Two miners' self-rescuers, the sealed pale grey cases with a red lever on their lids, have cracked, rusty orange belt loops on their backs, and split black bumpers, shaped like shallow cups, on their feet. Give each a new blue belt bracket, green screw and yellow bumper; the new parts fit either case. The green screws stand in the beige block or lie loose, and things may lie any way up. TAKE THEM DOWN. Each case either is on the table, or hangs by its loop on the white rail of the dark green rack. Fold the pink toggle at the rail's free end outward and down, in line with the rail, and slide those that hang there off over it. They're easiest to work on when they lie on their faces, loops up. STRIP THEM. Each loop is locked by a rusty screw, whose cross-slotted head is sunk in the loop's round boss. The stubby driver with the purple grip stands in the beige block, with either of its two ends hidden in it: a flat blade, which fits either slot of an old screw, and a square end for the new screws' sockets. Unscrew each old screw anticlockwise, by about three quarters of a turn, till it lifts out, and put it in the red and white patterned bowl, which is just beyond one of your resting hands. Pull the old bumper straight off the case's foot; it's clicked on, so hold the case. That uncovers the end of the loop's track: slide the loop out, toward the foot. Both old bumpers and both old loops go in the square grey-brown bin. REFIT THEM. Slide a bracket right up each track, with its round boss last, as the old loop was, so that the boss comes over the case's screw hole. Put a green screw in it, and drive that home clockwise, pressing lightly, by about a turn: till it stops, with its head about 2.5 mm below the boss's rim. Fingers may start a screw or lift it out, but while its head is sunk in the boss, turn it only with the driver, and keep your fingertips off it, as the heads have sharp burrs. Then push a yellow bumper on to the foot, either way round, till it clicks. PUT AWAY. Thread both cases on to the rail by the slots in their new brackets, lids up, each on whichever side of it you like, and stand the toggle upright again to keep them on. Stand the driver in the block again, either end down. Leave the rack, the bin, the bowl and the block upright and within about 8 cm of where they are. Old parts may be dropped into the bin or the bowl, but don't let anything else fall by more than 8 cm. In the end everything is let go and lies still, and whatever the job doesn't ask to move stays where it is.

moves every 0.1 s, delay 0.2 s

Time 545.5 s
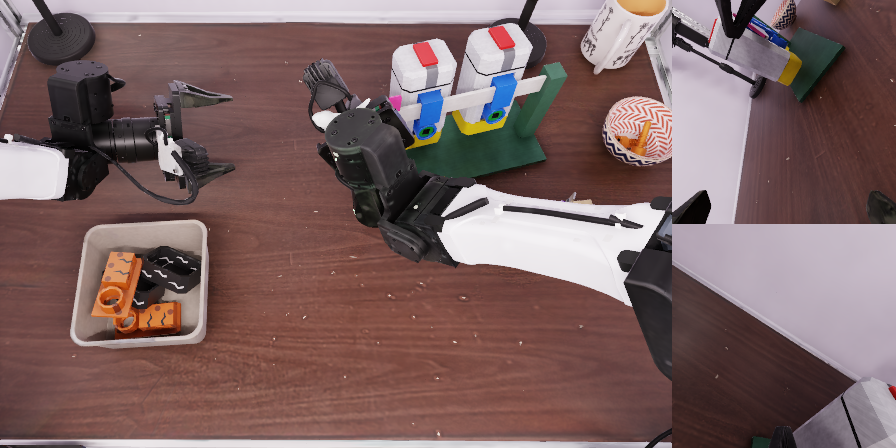C565 R504636362488527595583450525000 L462652358593526526495579440093

R501494500
hold
R500502500
R500504500
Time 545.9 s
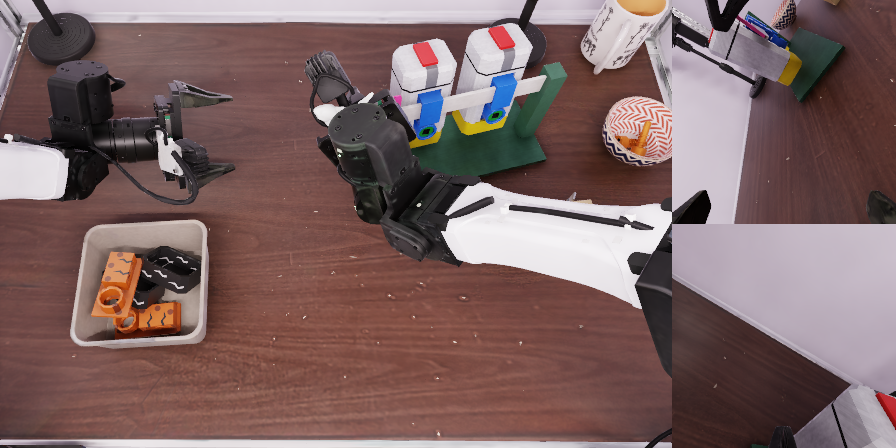C565 R504633362487525596584452524000 L462652358593526526495579440093

R500504500
R500504500
R500504500
R500504500
R500504500
R500504500
R500504500
R502502496499500499540
R503501492499501499540
R505499482499501499539
R507497471499502499511
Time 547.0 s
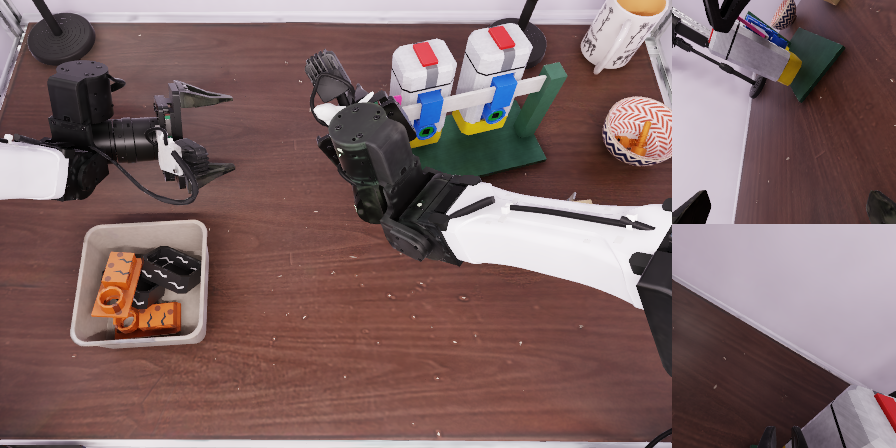C565 R504633362487525596584452524039 L462652358593526526495579440093

R510499459497500497507
R512502454495499496500
R533510452487496492500
R553518452480494490500
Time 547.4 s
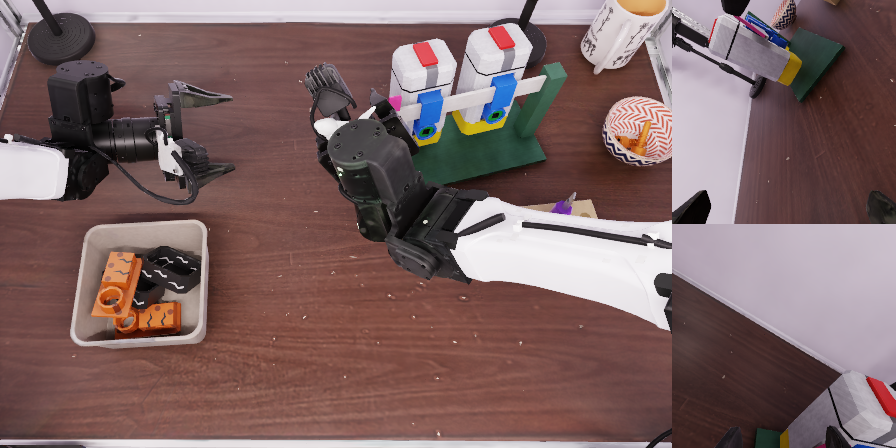C565 R504631352485527595584452526050 L462652358593526526495579440093

R573521450473493489500
R580520448468492491500
R583522447465492493500
R582528444463491495500
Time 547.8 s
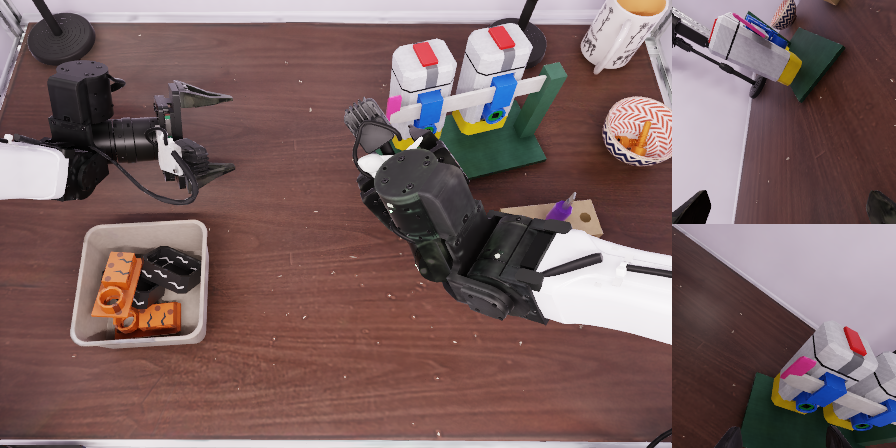C565 R521628337481543588579454539050 L462652358593526526495579440093

R579531441462490497500
R575531440461490500500
R566525449466493503500
R557521456471494504500
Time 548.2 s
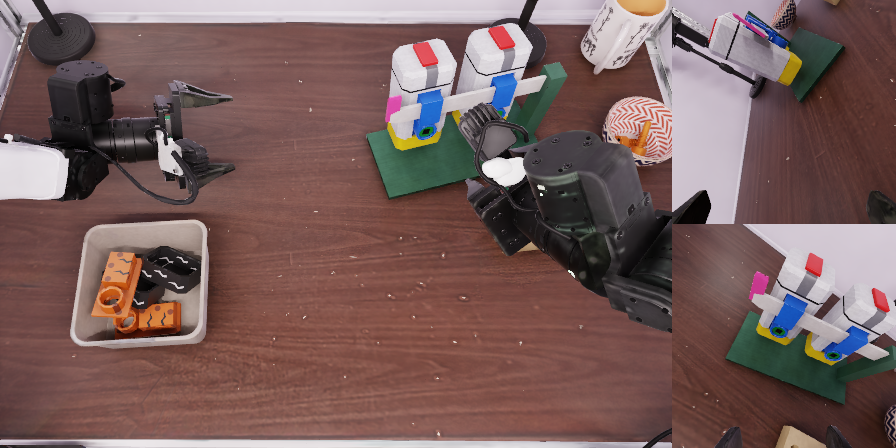C565 R547625325476563573579469553050 L462652358593526526495579440093

R541520470479496502500
R529518483486498501500
R512517490490497499500
R503516493493496498500
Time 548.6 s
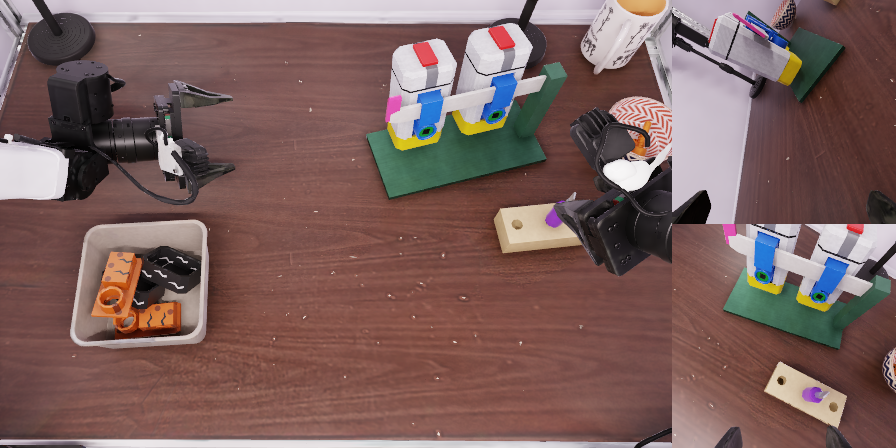C565 R565624318473573563583484554050 L462652358593526526495579440093

R499515494494496498500
R499514496495496498500
R499513497496497498500
R499512497496497498500
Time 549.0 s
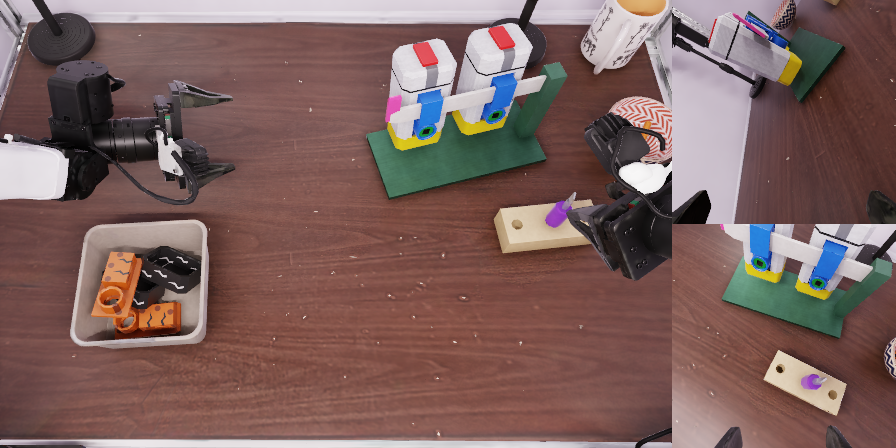C565 R566624317473574561583486554050 L462652358593526526495579440093

R500512498496498498500
R501512498496498498500
R501510499497499498500
R501507499
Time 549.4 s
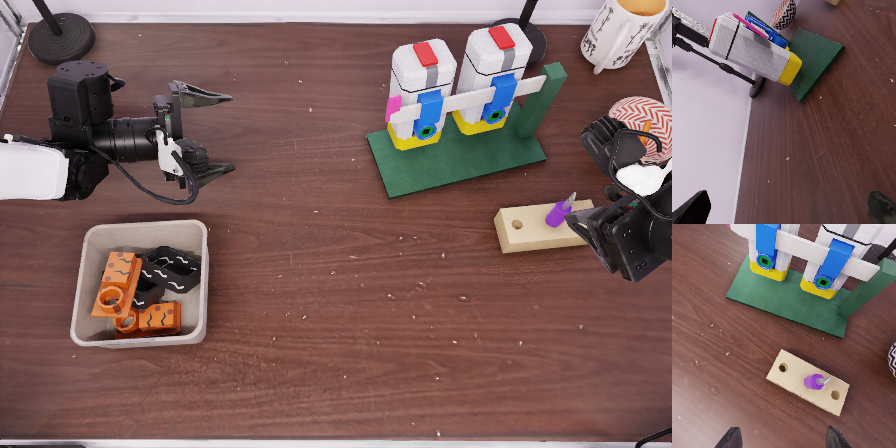C565 R565626316472575559581486557050 L462652358593526526495579440093

R500502499
hold
hold
hold
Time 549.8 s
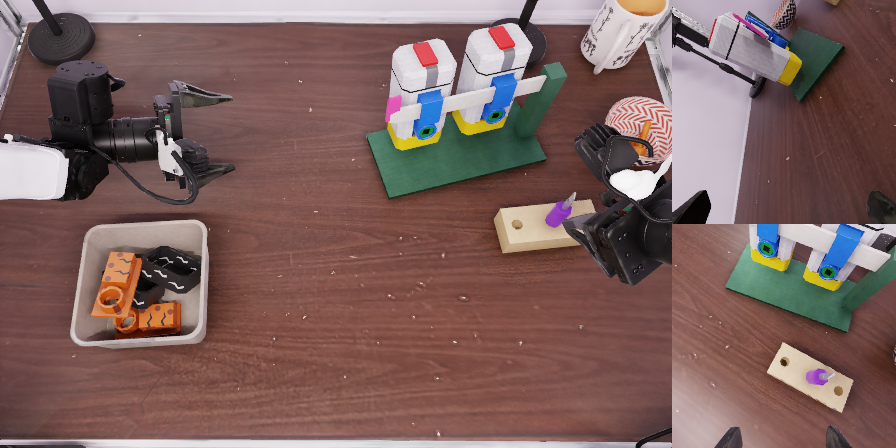C565 R566628316472577558581486557050 L462652358593526526495579440093

hold
hold
hold
hold
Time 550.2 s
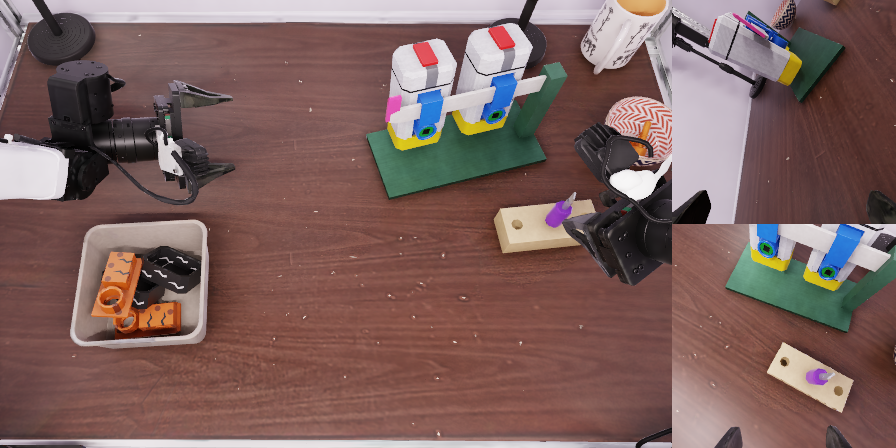C565 R566628316472577558581486557050 L462652358593526526495579440093

hold
hold
hold
hold
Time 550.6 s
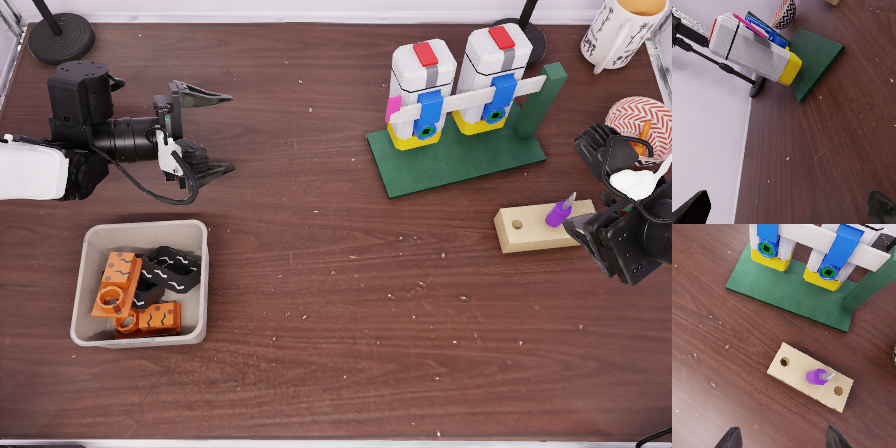C565 R566628316472577558581486557050 L462652358593526526495579440093

hold
hold
hold
hold
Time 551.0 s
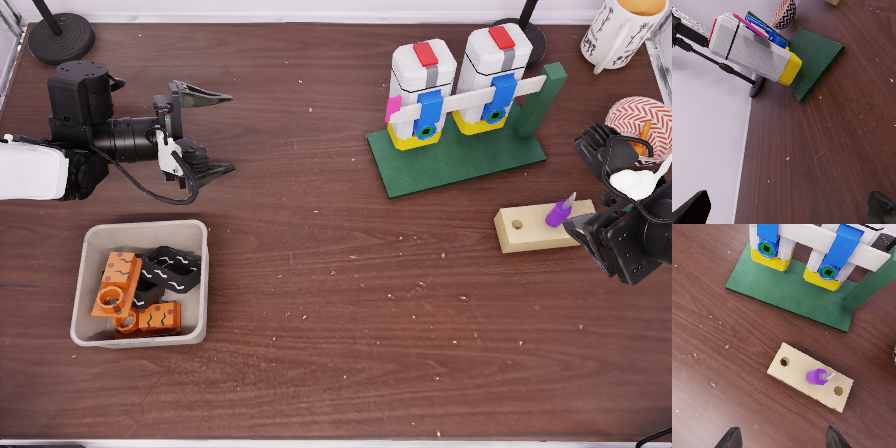C565 R566628316472577558581486557050 L462652358593526526495579440093

done
